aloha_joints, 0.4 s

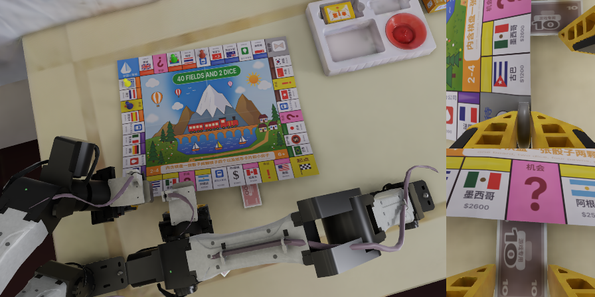R joints 89 132 103 -62 32 93, 92 86 44, 52 -2 -85, -5 -100 -1, 39. L joints -29 69 37 -48 27 64, 149 187 81, -5 -47 -88, -100 9 1, 9. Camera 41 -1 813, 22 -3 -98, -24 -97 -3
[-0.502, 1.197, 0.653, -0.834, 0.465, 1.112, 0.09, 1.552, 2.301, 1.798, -1.088, 0.557, 1.623, 0.41]

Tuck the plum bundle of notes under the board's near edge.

[-0.502, 1.197, 0.653, -0.834, 0.465, 1.112, 0.04, 1.535, 2.340, 1.759, -1.015, 0.552, 1.593, 0.37]
